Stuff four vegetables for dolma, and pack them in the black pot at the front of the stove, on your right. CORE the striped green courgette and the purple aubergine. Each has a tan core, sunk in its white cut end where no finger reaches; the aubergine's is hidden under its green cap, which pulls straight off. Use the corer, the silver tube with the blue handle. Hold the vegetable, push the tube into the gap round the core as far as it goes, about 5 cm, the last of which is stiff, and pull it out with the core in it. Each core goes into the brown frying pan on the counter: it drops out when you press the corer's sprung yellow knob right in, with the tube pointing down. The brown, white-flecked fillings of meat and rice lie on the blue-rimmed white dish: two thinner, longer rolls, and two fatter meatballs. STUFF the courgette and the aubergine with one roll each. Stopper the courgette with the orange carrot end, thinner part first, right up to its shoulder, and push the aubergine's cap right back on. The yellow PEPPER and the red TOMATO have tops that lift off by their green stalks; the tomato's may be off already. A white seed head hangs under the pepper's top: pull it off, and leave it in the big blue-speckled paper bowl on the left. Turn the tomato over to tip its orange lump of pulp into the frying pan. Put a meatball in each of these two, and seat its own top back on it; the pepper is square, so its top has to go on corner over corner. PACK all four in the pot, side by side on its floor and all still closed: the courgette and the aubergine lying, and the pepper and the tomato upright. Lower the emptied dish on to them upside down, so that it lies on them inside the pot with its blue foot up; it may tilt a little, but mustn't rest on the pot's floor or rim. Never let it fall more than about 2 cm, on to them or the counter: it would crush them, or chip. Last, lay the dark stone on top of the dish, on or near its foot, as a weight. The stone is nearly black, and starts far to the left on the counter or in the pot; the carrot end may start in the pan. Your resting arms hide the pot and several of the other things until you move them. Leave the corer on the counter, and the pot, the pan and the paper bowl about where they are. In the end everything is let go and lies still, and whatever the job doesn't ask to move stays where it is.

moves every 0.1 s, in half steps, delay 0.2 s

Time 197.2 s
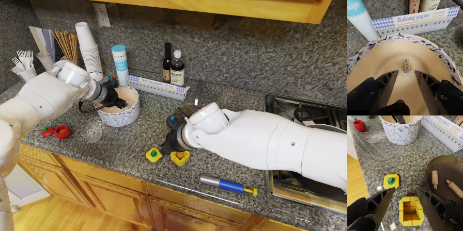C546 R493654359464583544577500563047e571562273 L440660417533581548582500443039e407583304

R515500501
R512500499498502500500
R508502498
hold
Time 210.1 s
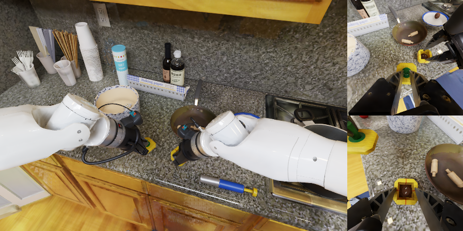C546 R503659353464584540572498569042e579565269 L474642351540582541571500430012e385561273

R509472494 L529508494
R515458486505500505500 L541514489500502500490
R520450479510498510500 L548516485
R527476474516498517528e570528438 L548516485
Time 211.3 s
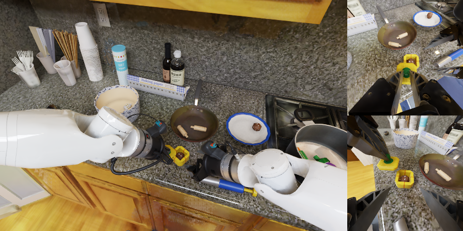C546 R514656344444562556570498572069e601576247 L492647346541582540570500429012e398553283

R510510488504498507500 L510502498
R508510488506498507500 L508502500
R510510492503500505500 L508502500
R507510492503500505500 L508500500
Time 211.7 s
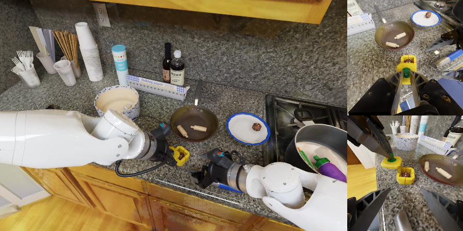C546 R515657342441557557569499572069e603579243 L494648345541582540570500429012e401552285

R507506492505500505500 L508500500
R507508492 L504500501
R501504496
hold
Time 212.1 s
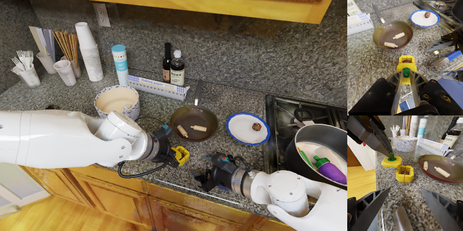C546 R517659340439553559569499572069e605582240 L496649344541582540570500428012e402552286

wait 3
L510502510502500498490
L518506519
L524510524500500498490
L526508525499500496490
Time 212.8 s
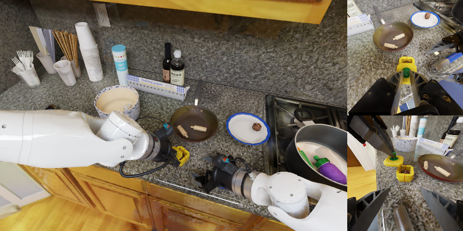C546 R517659340439553559569499572069e605582240 L497649346541582541570500429012e403552287

L516504517
L513508514
L513512512502502498490
L512512510
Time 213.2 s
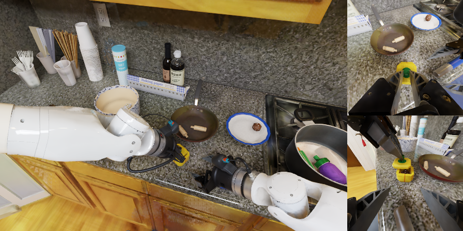C546 R517659340439553559569499572069e605582240 L501651350543581540570499429012e407553290

L505514505
L502514502
L500516500
L498512500
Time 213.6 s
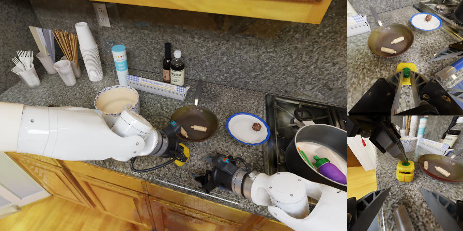C546 R517659340439553559569499572069e605582240 L503653351544580541570498428012e408554292

L498512498
L500510500
L498510500
L496506501
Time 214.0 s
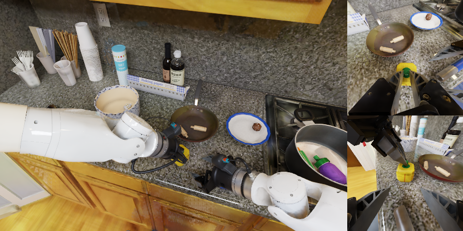C546 R517659340439553559569499572069e605582240 L503655351544580541570498428012e409555293

hold
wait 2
L498500500500500500518
L500500500500500500518
L500500500500500500514
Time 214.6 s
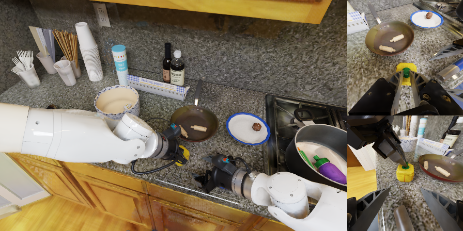C546 R517659340439553559569499572069e605582240 L503656351544580541570498428014e409555293

hold
hold
hold
hold
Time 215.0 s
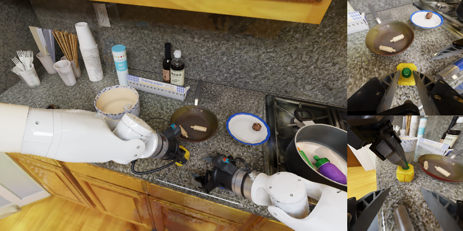C546 R517659340439553559569499572069e605582240 L503656351544580541570498428030e409555293

L495484497
L490468494
L470460492502496500500
L454460494504494499500
R494498501495500497508 L438480499506490499540
R491494504492500493508 L431498505509488496540
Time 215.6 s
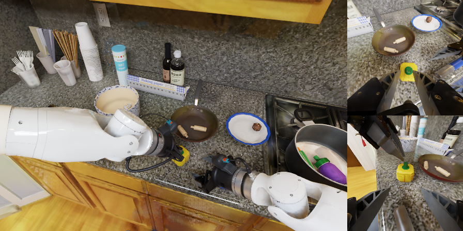C546 R517659340439553559569499572069e605582240 L499650351543580542571499429030e404554289

R479478517486500485500 L429508505507488496533
R472474522481502480500 L431508503505490497514
R465462528485500479500 L432506507507490496505
R471470525485500479500 L431508505507488496500
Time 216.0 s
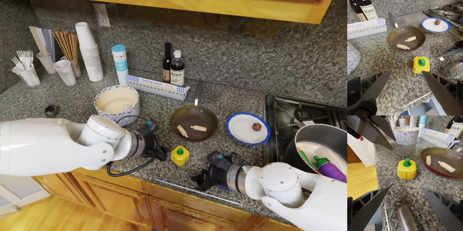C546 R515660340444564553570502571077e602578245 L485648352542576550576501435075e391559281

R473470524486502483500 L431508503507488496500
R476474522488502484500 L433508502507488496500
R481480518494500489500 L433508504505488497500
R486484513496500493500 L434506506505488497500
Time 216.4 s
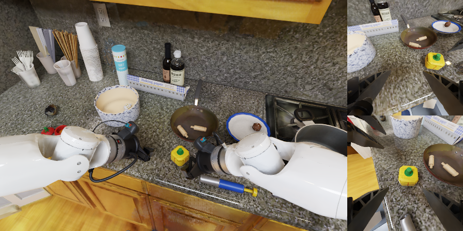C546 R510656343455578544571501570077e594569255 L470649354539571559581503442077e379571271

R496490509 L434504508507488496500e470762419
R498488509e500504502 L442504505509490494500e496740417
R501492506e504508499 L423498513510484492500e511654408
R501494504 L416502510507484494500
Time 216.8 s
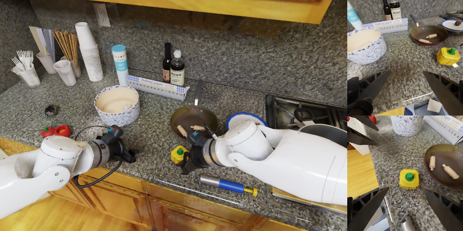C546 R507654345459581541571500570077e589566260 L456651356536566566585505448077e371603256

R503496503 L428502507507488496500
R501496504 L428506507507486494500e500508436
R501496504 L426506508507486496500e495490442
R501496504 L424508508508488498500
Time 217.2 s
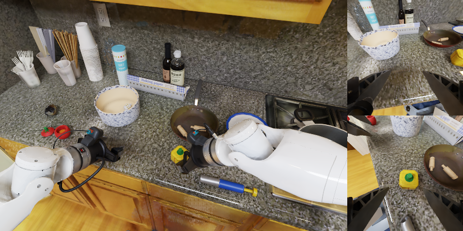C546 R508654345459581541571500570077e590567260 L443651358533561572590504456077e373621242

R501496504 L426508508507488496500
R501496504 L426508508507486496500
R501496504 L426506510507486496500e502490461
R500496502 L426506510507488496500e501484465
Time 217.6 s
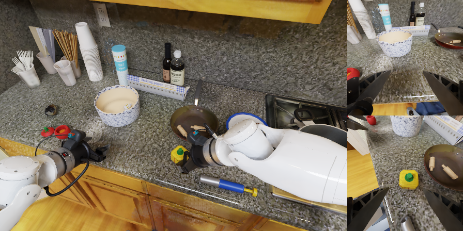C546 R507654345459581541571500570077e590567260 L429652360528556578593504464077e374621231

L424508508506488499500
L424508506505486497500
L426504508507486496500
L424506508509486496500
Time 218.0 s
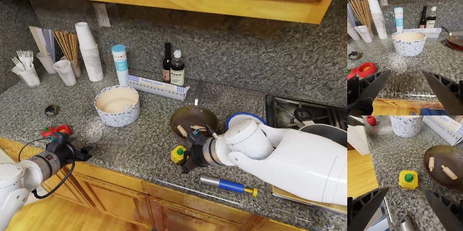C546 R508654345459581542571500570077e590567260 L414653362523551583596503472077e375620224

L426506508507488496500
L428508507505488497500
L432504509508488498500
L436506506508490498500
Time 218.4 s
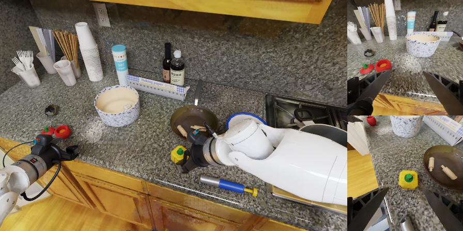C546 R508654345459581542571500570077e590567260 L400654363517545588598501481077e377622220

L444506506505490497500e499494494
L450508505503490497500e497494497
L468504503
L474506504502496500500
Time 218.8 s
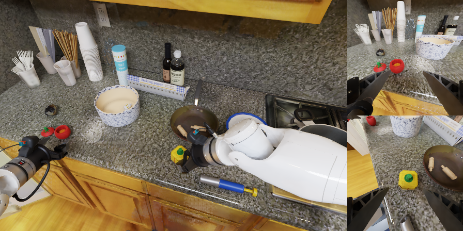C546 R508654345459581542571500570077e590567260 L389655365511540591599500488077e378622218

L475506506
L477508505502496500500
L485508507
L492512508
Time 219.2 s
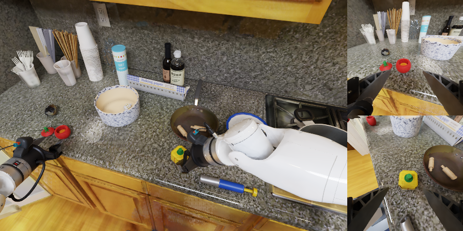C546 R508654345459581542571500570077e590567260 L383656366509538592600500490077e378622219

L492512508
L493510508
L497510507
L500512508
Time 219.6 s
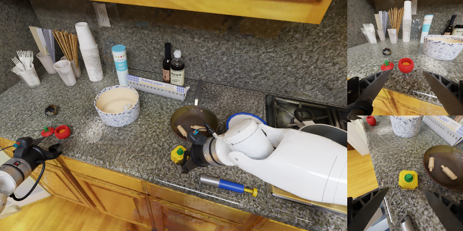C546 R508654345459581542571500570077e590567260 L382658367508538592600500491077e377622220

L499508506
L498502502
hold
hold
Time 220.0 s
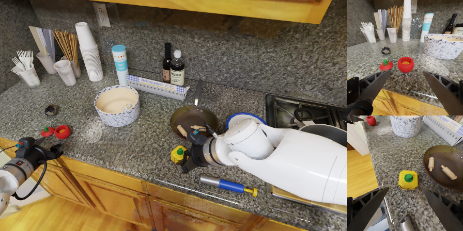C546 R508654345459581542571500570077e590567260 L382660368509538592600500491077e377622222

hold
R498512509 L497506513502498500500
R496522517500502500500 L497510525
R489540525 L498520539
R484550528498504500500 L498524549
R484550522 L500522545
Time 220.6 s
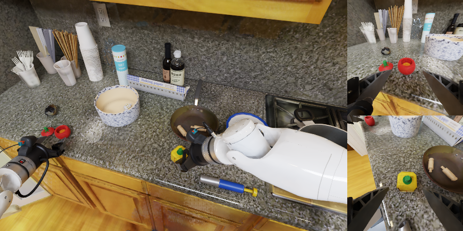C546 R507655348459581543572500569077e588568262 L381661372508537593600500492077e376623225

R485544516 L500518537
R490534510 L500514527
R493528508 L500512518
R497518505500500498460 L500506508500498498460
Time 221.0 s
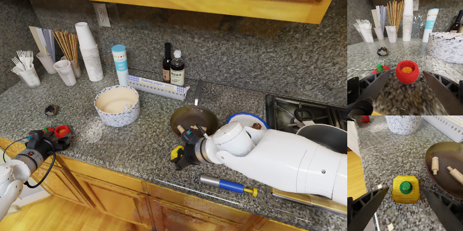C546 R503663353459581543573501568077e585571268 L382665381508537593600500492077e374622234

R500512502500500498460 L498502502500498500460
R502508502500500500460e504510501 L500502500500500500460
R504506499500500500460e504510499 L502502500500500500460
R504508499500500500460 L502502500500500500460
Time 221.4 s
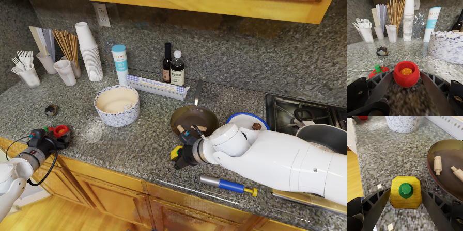C546 R502665353460581543573500568058e583572269 L382666383507537593600499492059e374622236

R504508499500500498460 L500502500500500500460
R502490498 L502484500
R503472497 L502466500
R518438500500506500490 L517438504502502500490
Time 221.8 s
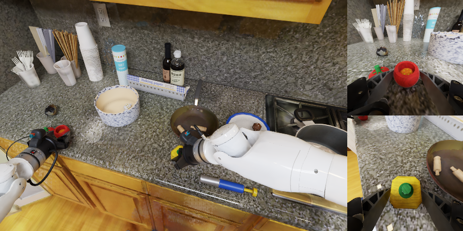C546 R503665353460581543573500568058e585572268 L382665382507537592600499492059e374622236

R535412501500514502490 L534424507502506500490
R546414504504518501490 L541436510502506500490e492482508
R549432502504518501490e530488459 L537456510504506499490e492484510
R551442499502518500490e526492461 L538472506502506500490
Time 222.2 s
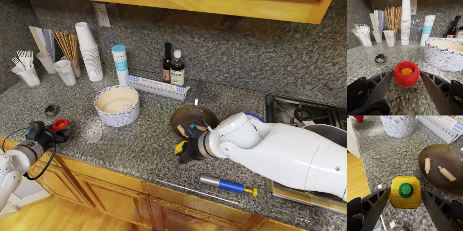C546 R508653352463582544578501563058e587568264 L386654383509537592600499490059e374621236

R533460501502512502490 L523482503
R531460501502512502490 L528474504502504500490
R544456497500518500490 L534468507502506500490
R547448500502518500490 L539462510502506500490
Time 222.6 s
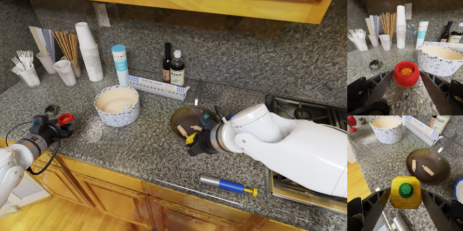C546 R517644352468581549584500554058e591566257 L392649384512536592599499487059e373618238

R549452500502518500490 L543462511502506500490
R555456498502520500490 L555458510504508499490
R561458497502522500490 L564460511504510499490
R565464496500524500490e508480459 L566466510502510500490
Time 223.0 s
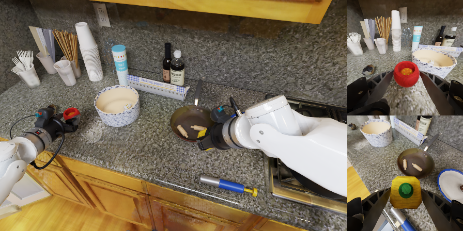C546 R527635351475581553591500542058e594563250 L400642386516535592599498483059e372617241

R567472496502524500490e508480461 L566472512502510500490
R571474497502524500490 L568476512502510500490
R571480495500526500490 L570482511502510500490
R572486494502526500490 L572484513504510499490
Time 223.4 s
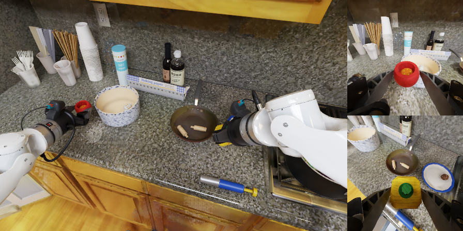C546 R540628350485581556596500526058e596560243 L413636389523533592597498477059e371613246

R572492494502526500490 L570490513504512499490
R572498493500526502490 L570496511502512500490
R571498495500526500490 L568502512502510500490e503424551
R572500494500528500490 L566504512502510500490e508414558
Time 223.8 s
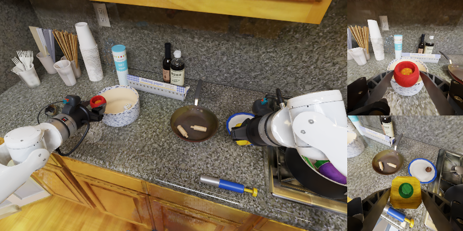C546 R554626349496581558600500508058e598560237 L428633392530530590595498469059e370604254

R572500494500528500490 L566510512500510500490
R574500494500526500490 L564506513500508502490
R574498494500526500490 L566508512500510502490
R574498494502528500490 L566508512502510500490
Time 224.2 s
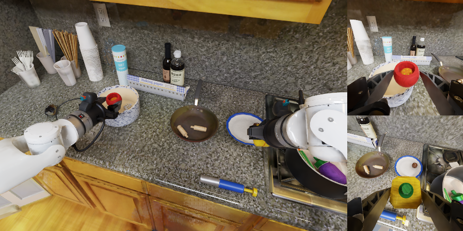C546 R569626347507581558599500488058e599561234 L443632395537528589593497462059e373589266

R575498496502528500490 L567504514502510500490
R574500494500526502490 L568504514502510500490
R576500494500528500490 L568500514502510500490
R576500494500528500490 L568502512502510500490
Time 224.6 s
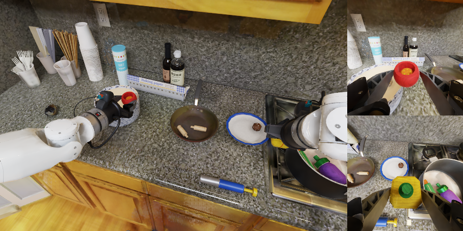C546 R583626346518581556595500470058e600562231 L457633397543527586590497456059e380579277

R572500494500526500490 L568500514504510499490
R574500494500528500490e507514503 L570504513502510500490
R574502492500528500490e507516505 L570504513502512498490
R570506493500526502490 L571504515503512497490
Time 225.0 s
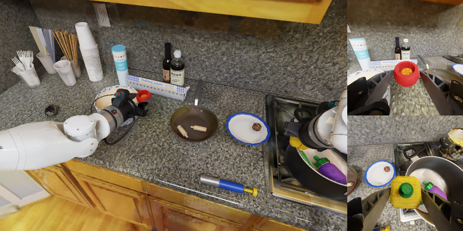C546 R599626344529581551588500452058e601563231 L471633400549525583586498450059e388575287

R572506493498526500490 L567508516504510499490
R576504492498528500490 L568508514502510500490
R572506493500526500490 L567510514502508498490
R570506493500526500490 L569510516503510497490
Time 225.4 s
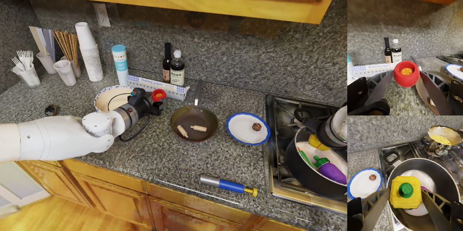C546 R615625343539581544575500434058e601565232 L487635403557523579581498442059e398575296

R566506492498524500490 L566514512502510500490
R560504493498522498490e500510518 L560514513502508500490
R554504492500520498490e502512518 L558512512503508497490
R548506496500518500490 L554514513502508498490
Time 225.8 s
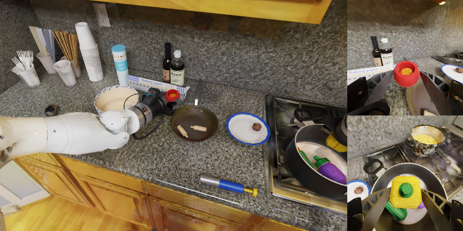C546 R627625341545581538564500423058e601565235 L499637405561522576578499437059e406577302

R546504496498516500490 L548514512502506498490
R536504496500514500490 L539510510502506500490
R522504497500508498490 L524508505
R518506496498506498490 L518506506
